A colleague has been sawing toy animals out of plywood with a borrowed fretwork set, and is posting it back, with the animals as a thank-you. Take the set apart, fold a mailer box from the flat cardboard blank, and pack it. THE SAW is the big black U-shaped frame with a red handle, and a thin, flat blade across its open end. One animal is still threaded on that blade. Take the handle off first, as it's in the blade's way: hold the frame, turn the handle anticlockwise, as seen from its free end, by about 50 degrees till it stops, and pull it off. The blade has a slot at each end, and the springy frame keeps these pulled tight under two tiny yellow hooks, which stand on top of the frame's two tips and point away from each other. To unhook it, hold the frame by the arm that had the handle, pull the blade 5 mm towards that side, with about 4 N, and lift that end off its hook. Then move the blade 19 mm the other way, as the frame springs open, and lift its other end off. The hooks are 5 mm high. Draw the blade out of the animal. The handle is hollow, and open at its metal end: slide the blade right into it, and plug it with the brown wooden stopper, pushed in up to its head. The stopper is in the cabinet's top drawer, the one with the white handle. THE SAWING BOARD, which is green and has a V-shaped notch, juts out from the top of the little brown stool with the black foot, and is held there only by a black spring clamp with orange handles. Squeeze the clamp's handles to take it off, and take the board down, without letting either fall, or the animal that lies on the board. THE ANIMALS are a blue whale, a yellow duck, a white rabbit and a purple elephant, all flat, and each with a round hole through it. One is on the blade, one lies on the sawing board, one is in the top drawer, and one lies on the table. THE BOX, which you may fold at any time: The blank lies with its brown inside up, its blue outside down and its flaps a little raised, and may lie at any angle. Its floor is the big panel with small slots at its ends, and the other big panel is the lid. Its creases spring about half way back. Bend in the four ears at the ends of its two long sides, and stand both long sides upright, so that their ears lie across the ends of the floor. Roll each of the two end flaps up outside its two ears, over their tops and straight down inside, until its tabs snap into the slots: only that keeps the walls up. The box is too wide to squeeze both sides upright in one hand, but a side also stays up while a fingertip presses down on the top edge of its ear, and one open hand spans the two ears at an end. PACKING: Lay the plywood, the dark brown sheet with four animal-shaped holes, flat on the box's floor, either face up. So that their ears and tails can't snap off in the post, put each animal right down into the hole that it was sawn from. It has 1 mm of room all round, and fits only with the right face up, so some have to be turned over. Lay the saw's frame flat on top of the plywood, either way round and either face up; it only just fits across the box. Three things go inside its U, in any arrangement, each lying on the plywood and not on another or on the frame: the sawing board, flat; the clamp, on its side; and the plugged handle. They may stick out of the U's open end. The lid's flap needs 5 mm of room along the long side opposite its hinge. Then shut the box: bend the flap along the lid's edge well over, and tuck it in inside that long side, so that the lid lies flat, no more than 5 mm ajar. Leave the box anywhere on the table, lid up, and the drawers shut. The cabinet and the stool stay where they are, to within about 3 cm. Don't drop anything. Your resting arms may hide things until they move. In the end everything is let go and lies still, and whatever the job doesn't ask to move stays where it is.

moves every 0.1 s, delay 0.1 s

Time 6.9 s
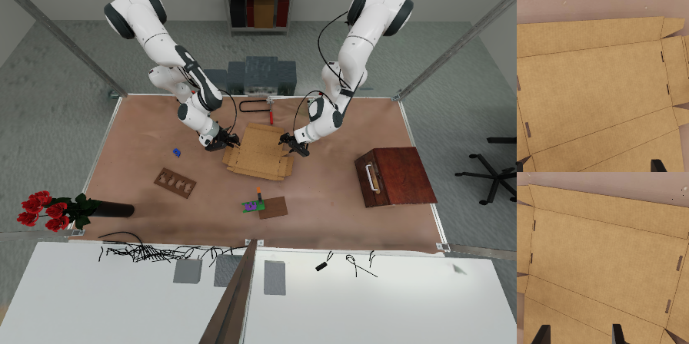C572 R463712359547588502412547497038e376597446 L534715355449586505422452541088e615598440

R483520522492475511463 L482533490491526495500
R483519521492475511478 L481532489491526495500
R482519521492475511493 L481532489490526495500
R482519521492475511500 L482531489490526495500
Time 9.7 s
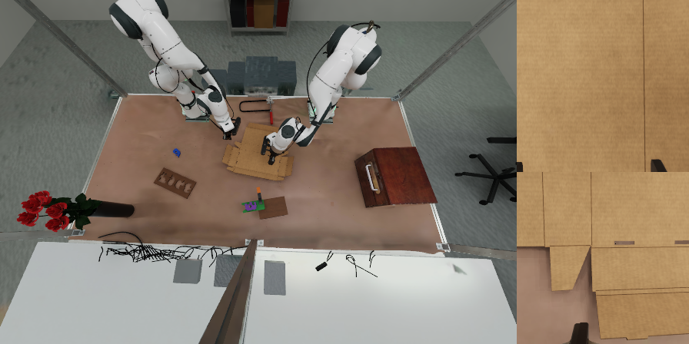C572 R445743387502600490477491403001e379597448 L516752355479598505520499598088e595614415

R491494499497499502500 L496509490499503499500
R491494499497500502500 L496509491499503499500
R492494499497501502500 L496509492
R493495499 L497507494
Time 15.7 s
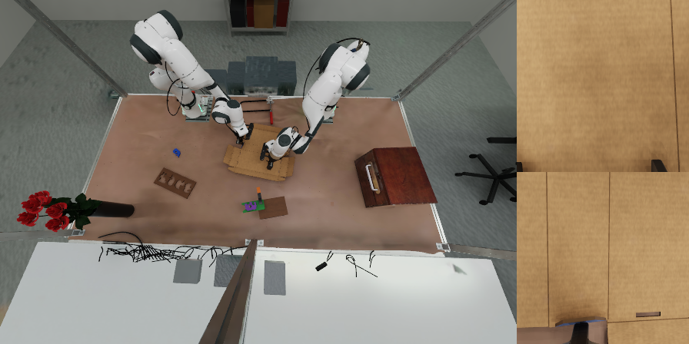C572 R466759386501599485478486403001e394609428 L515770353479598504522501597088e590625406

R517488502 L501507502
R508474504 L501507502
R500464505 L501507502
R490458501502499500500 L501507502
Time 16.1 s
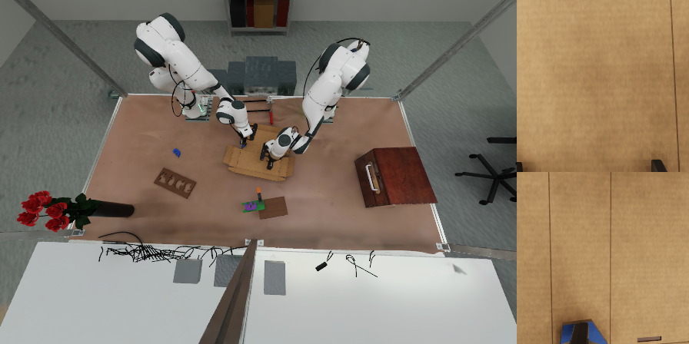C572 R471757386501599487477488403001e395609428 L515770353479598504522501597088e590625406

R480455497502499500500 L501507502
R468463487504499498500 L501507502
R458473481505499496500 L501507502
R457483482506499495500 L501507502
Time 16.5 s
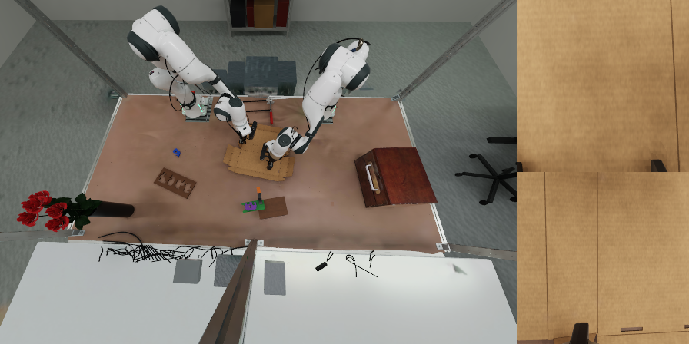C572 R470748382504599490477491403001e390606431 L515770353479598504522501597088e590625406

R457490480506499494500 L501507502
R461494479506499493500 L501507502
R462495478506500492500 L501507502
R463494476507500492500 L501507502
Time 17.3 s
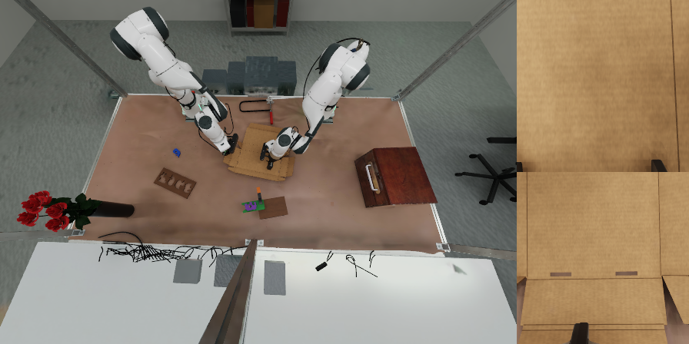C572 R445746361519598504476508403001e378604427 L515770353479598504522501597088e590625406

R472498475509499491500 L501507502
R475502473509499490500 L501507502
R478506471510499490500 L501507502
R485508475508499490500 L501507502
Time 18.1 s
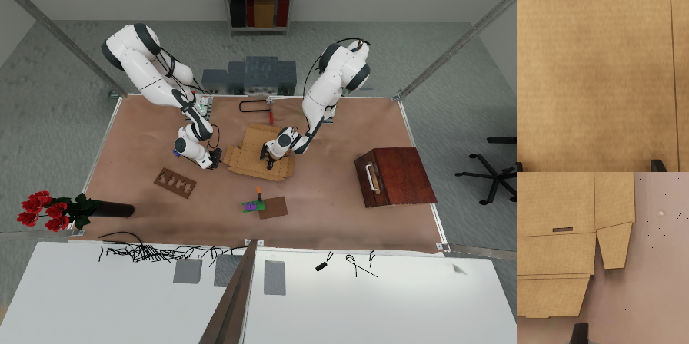C572 R429752346530594514476522405001e369610415 L515770353479598504522501597088e590625406

R505524489501498497500 L501507502
R503521488 L501507502
R503520489 L501507502
R503517490 L501507502
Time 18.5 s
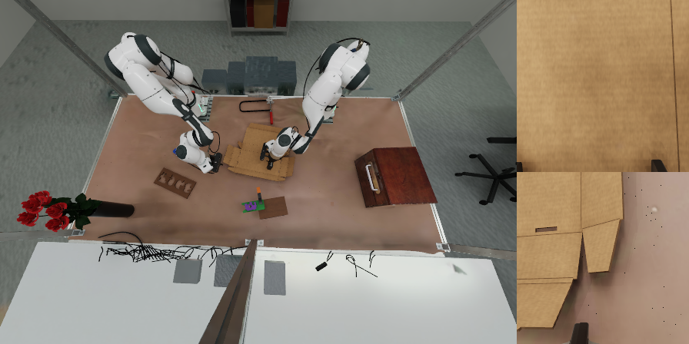C572 R430758344532594516476524406001e368615409 L515770353479598504522501597088e590625406

R503514492499497500500 L501507502
R503512493499497500500 L501507502
R503511493 L501507502
R503510494 L501507502
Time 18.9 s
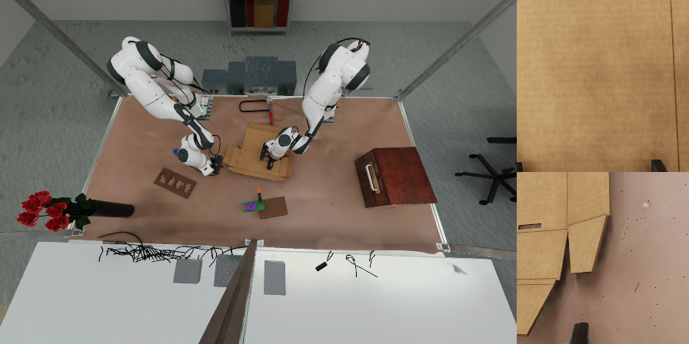C572 R430762341531594516477524406001e368619405 L515770353479598504522501597088e590625406

R502509494 L501507502
R502509495 L501507502
R502506496 L501507502
R502504497 L501507502
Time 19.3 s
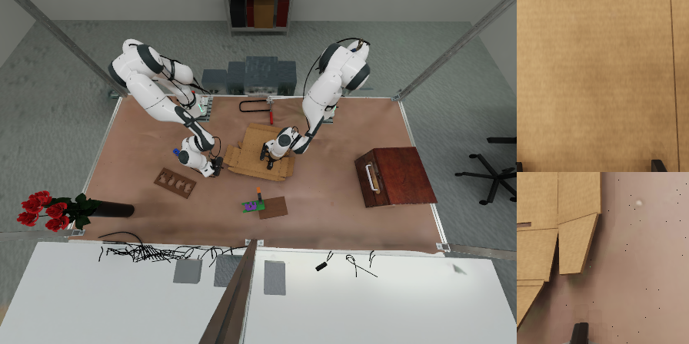C572 R430764340531594516477524406001e368620404 L515770353479598504522501597088e590625406

R502503498 L501507502
R502502499 L501507502
R502501499 L501507502
R502501500 L501507502
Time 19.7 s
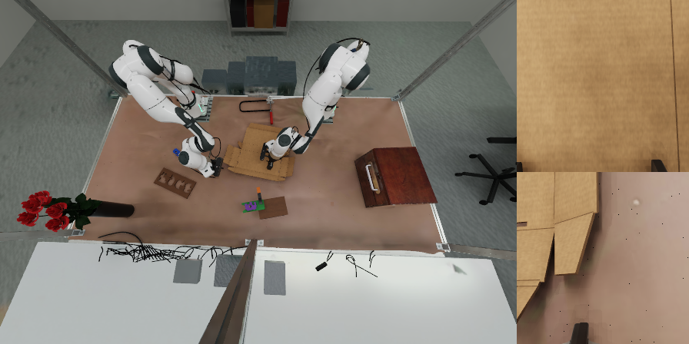C572 R430765340531594516478524405001e368621403 L515770353479598504522501597088e590625406

R502501500 L501507502
L501507502
L501507502
L501507502
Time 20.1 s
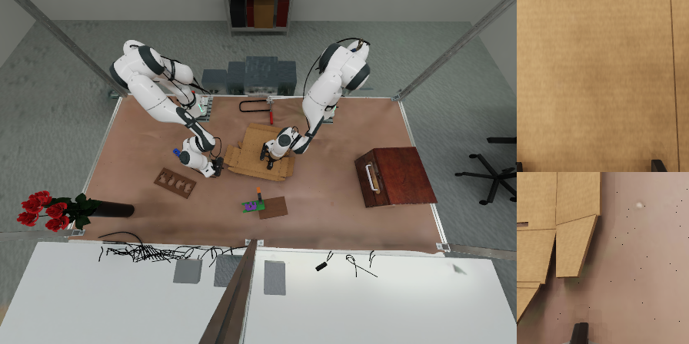C572 R430765340531594516479523405001e369621403 L515770353479598504522501597088e590625406

R509500498 L501507502
R518499496 L501507502
R526499495 L501507502
R530499495 L501507502
R530497496 L501507502
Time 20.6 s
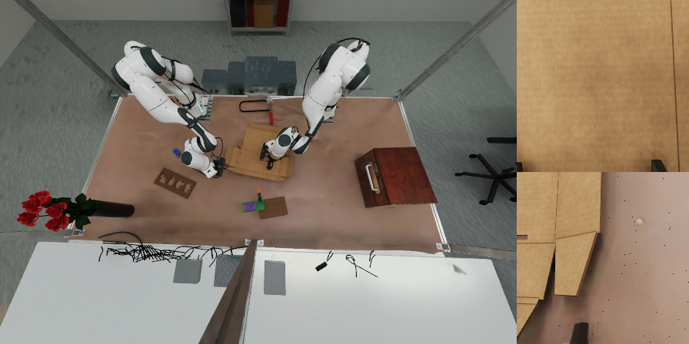C572 R436765338531594515481522404001e371622402 L515770353479598504522501597088e590625406

R529495497 L501507502
R526490500502502501500 L501507502
R523486503502502501500 L501507502
R522483504502502501500 L501507502
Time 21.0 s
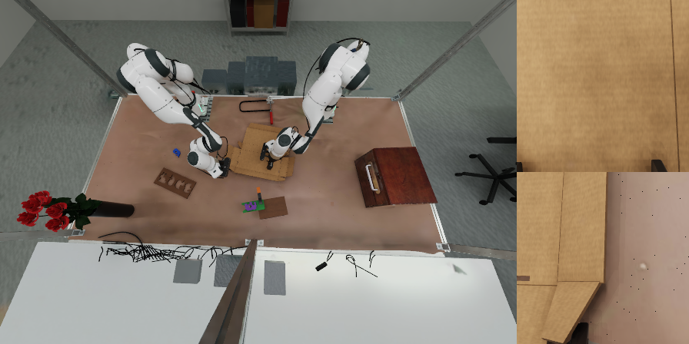C572 R444763337532594515481522404001e375624402 L515770353479598504522501597088e590625406

R522482505502502501500 L501507502
R524485504502502502500 L501507502
R526487502502502502500 L501507502
R527491500502502502500 L501507502
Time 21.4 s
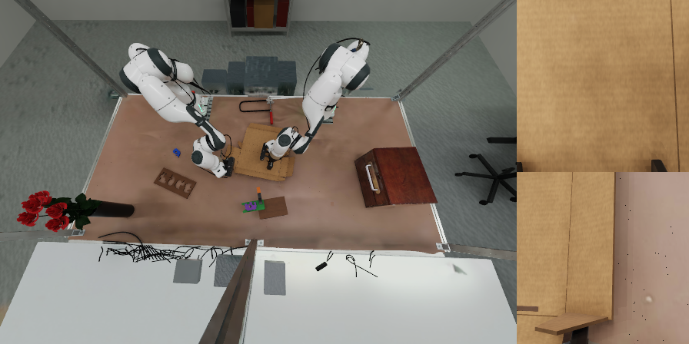C572 R450761337533593514481521404001e377624402 L515770353479598504522501597088e590625406

R528495497502502502500 L501507502
R522492496502502502500 L501507502
R516487496502502501500 L501507502
R506476497502502501500 L501492502
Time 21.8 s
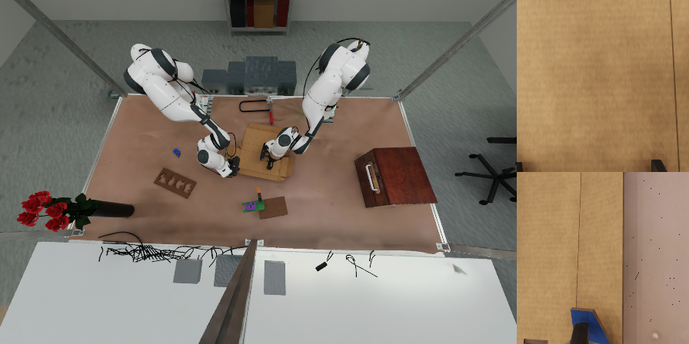C572 R459758336533593514480521404001e380624402 L515770353479598504522501597088e590625406

R498466499502502502500 L501477502
R493457502503502502500 L501463502
R490449506502502502500 L502449504
R492458510505509502540 L511442508501500498460
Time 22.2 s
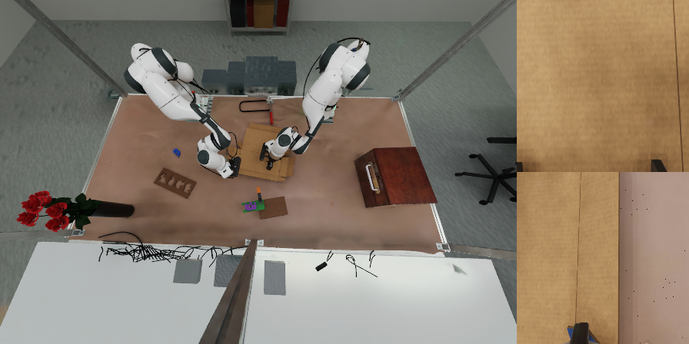C572 R460752334533593514481522404001e381623403 L514767351479598504522501598088e591624407

R496470514507517502540 L520441512500499498460
R500483518509521502540 L535450517499499497460
R501492520510522502540 L548461522498499497460
R502495519509520502540 L553472524498500496460
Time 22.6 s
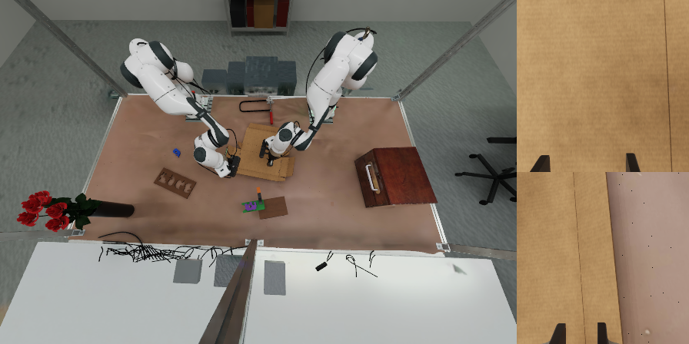C572 R460746334534593515466527410038e380620406 L517753351480598502521503598047e595616413

R502494517508520502540 L559477525497500496460
R503494515507520502539 L560478524496500496463
R502494513506520502526 L559478523495500496478
R502494513506520502514 L560477523495501496492
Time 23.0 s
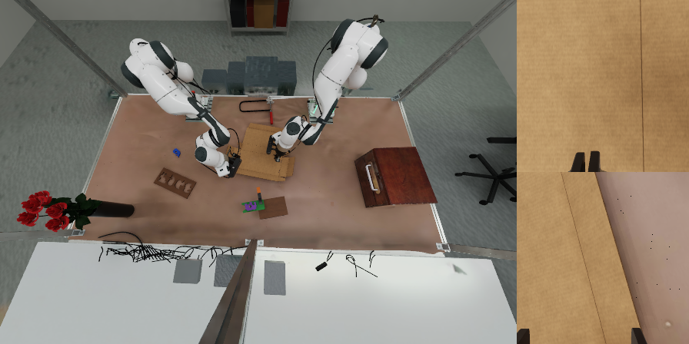C572 R462747337535592516453532418081e381620406 L528750354484599500521504598004e600610419

R501493513506521502500 L561476523495501496500
R500493513506520502500 L559476522495501496500
R500492513506520502500 L560477522494501496500
R500492514506521502500 L561477522494501496500
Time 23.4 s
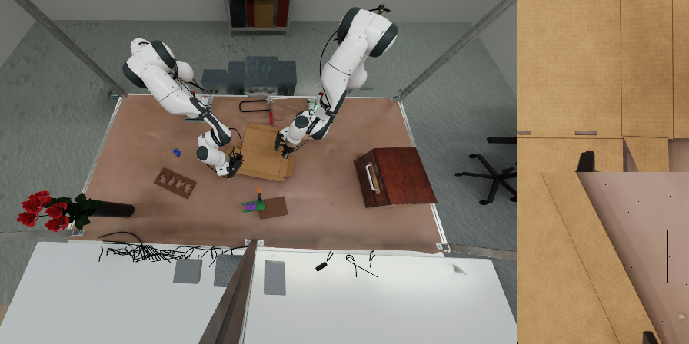C572 R465748338537592515439536429089e382620407 L541746357487599496521507598000e606604427

R499491513506520502500 L559478522494501497500
R500491514507523502500 L546482519495501498500
R501491515508525503500 L532485516497501499500
R502492515508527503500 L521489513498502499500
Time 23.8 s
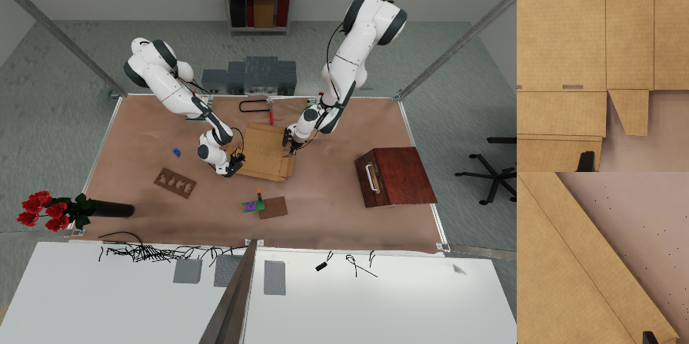C572 R467749339539591513425540447089e384620408 L554742360490599491520511597000e611600435

R502492516508528503500 L515492511
R502492516509528502500 L513494509
R501492516509528502500 L513494509
R501492516509529502500 L512494508
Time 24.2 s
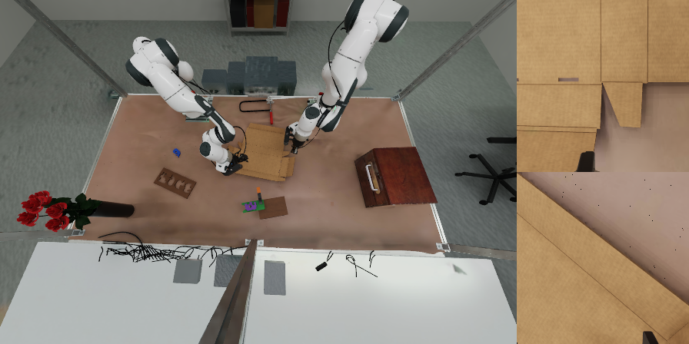C572 R470750341541591511415542468089e386619409 L555742361490599491520511597000e612599437

R501492515509529503500 L510493505
R501492515509529503500 L505494503
R501492515509528503500 L501497502
R501492515509528502500 L498499501
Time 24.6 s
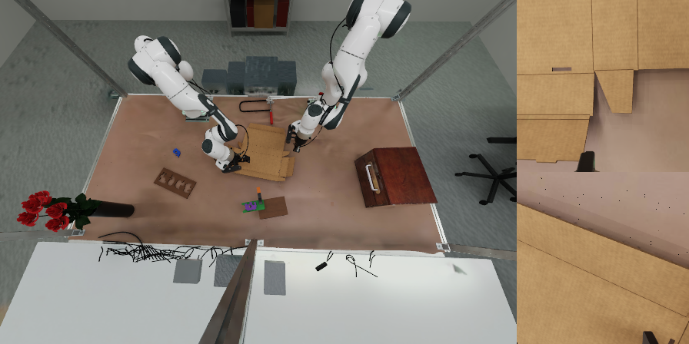C572 R472751343541591508409542496089e388619411 L558740363491599490522512597000e614598440

R501492515509529502500 L497502500
R501492515509529502500 L497503499
R501492515509529502500 L498503498
R501491515509529502500 L498503498
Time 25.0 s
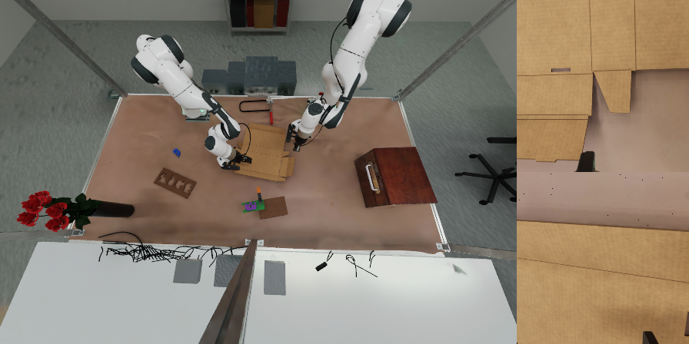C572 R476753346542591504412539526089e392618413 L558740363491599489522512597000e614598441

R501491515509528502500 L498503498
R500491515509528502500 L498503498
R500491514509529502500 L497503499
R500492514509529501500 L497503499
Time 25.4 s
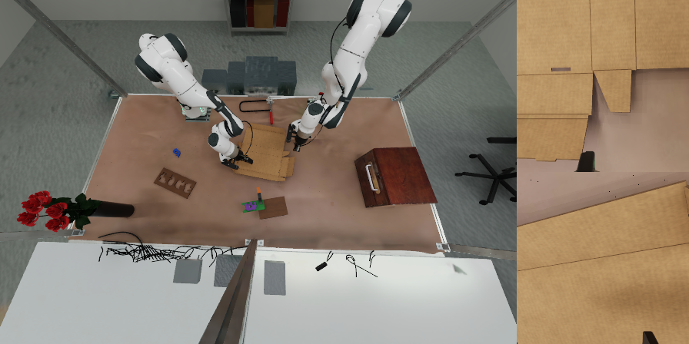C572 R478754348540591501421534551089e395618415 L558740363491599490522512597000e614598441

R501492514509529501500 L497502498
R501492514509529501500 L497501498
R500492514509529502500 L497500497
R501492514509529501500 L497499498
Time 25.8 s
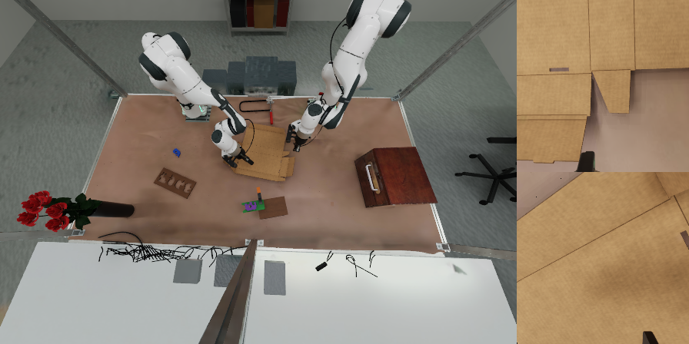C572 R481755350539592498438528573089e399618417 L558740363491599490522512597000e614598440

R501492514509529501500 L498499499
R501492514509529501500
R501493513509529501500
R501494513509529501500
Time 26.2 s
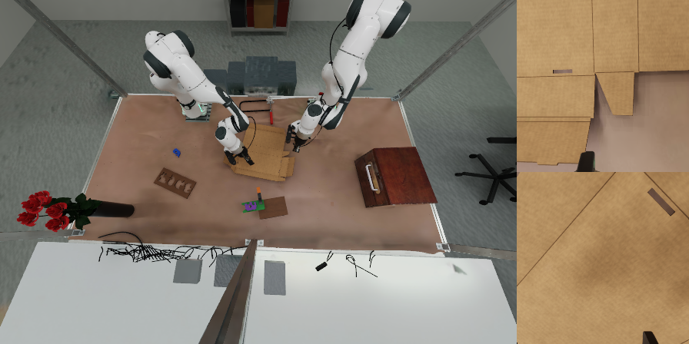C572 R484755352537593496459520589089e403619421 L558740362490599490522512597000e614598440

R501494513509529501500
R502495512510529500500
R502495512510529500500
R500495509507521500500
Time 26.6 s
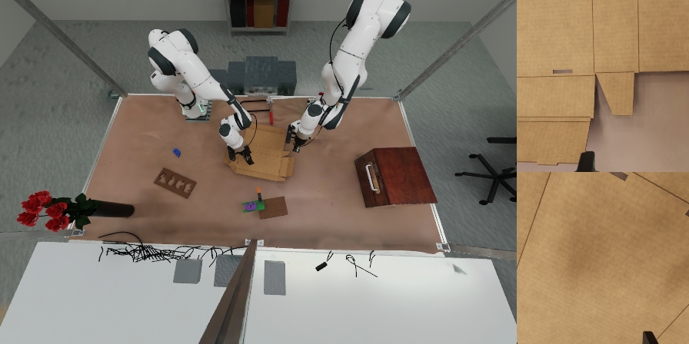C572 R486756354534594494480513597089e406619424 L558740362490599490522512597000e614598440

R500496508507520500500
R501497508507521500500
R501497507507519500500
R502498508507520500500
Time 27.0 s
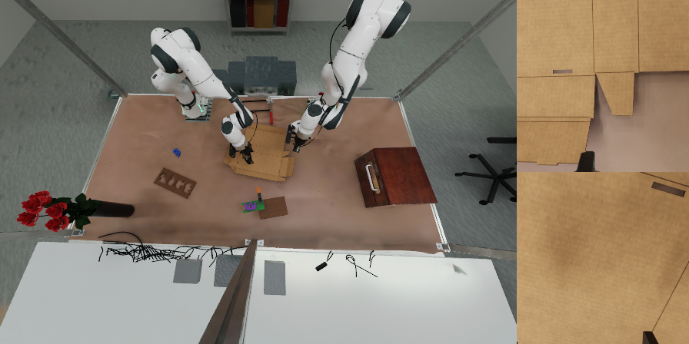C572 R487756356533594493499508600089e409619426 L558740362490599490522512597000e614598440

R503500509508521500500
R503500508508520500500
R502501506506514500500
R500500504505509500500
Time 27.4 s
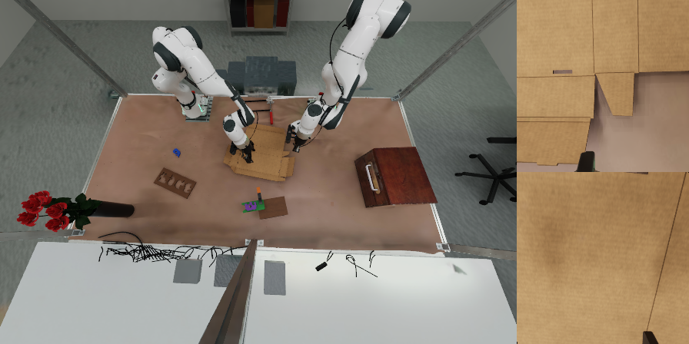C572 R488756357531595492515503599089e410619429 L557740362490599490522512597000e614598440

R499500502504506500500
R499500501503505500500
R499499501503504500500
R500499502503504500500
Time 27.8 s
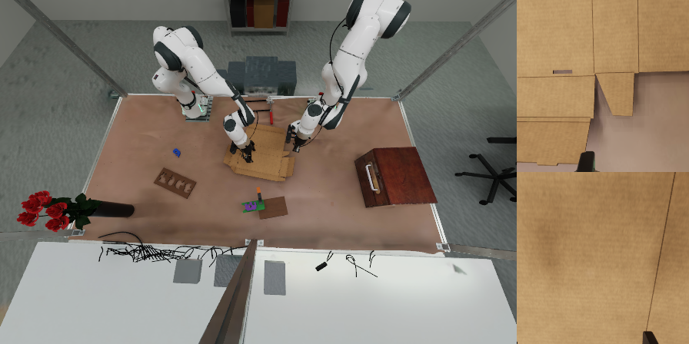C572 R488756358530595492519502598089e411619430 L557740362490599490522512597000e614598440

R500499502503503500500
hold
hold
hold
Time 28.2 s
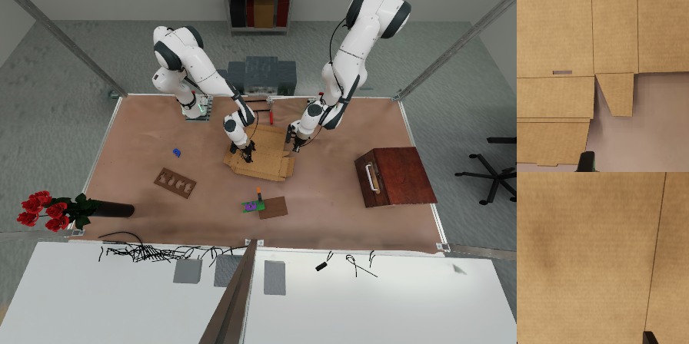C572 R488756358530595494522500598089e411619430 L557740363490599490522512597000e614598440

hold
hold
R503515500 L504514504
R505529499 L507528508
R506536499 L508540511
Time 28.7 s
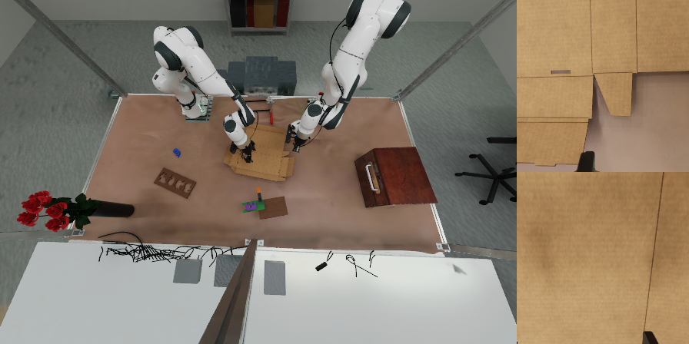C572 R488757358530595494523499597089e412619429 L558741363491599490522511597000e613598439

R507538497 L508548511
R506531495498498499500 L506550508
R505523493498498498500 L504548505
R504514493498498498500 L500544503
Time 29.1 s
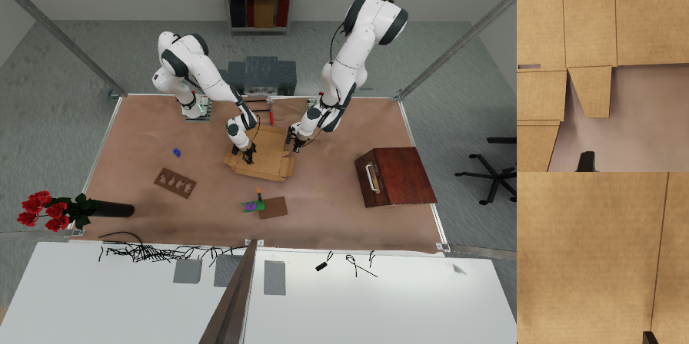C572 R489767360529596495524498597089e416625427 L560752367491599491523511597000e611601433

R503507494498498498500 L498541503
R502504495498498498500 L497530501
R502504496498497498500 L496522499
R502505496498497498500 L496512496
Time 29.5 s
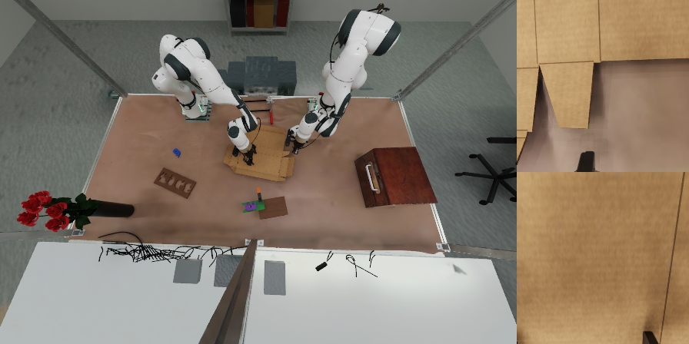C572 R489770359529596495524498597089e417627425 L561763370491599491522510597000e606605425

R502507496498498498500 L496506494
R502509496498498498500 L496503494
R501512496498498499500 L497503494
R501512497498498499500 L491503496
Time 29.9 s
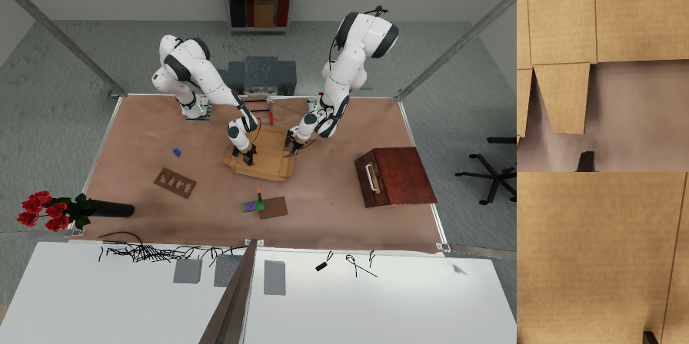C572 R490770359530595495523498597089e417628425 L561764370491599491522511597000e605606423

R500512497 L486504498
R500512497 L483501500
R499512498 L482498501
R499512498 L484494501
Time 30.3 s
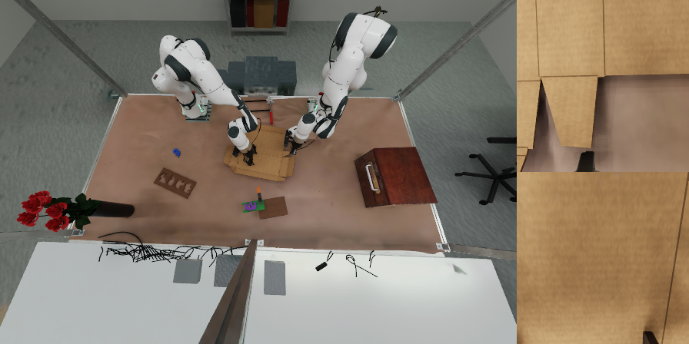C572 R490770358530595494524499597089e417628425 L558764369490599490522512597000e604606423

R499512498 L485491501
R499512498 L484488502
R499512498 L482486503
R499512498 L479484505
